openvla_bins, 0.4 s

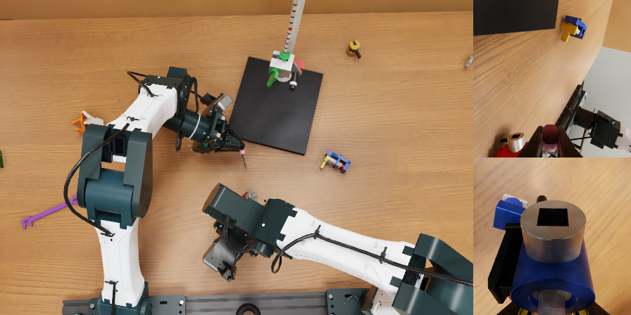R -11 153 850, -29 20 93, -78 -61 -11, 28. L 4 -24 891, 85 38 35, 47 -27 -84, 11. Camera 928, 0 -32 -95

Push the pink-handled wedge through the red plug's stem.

128 128 128 128 128 128 0 127 132 132 125 123 128 0
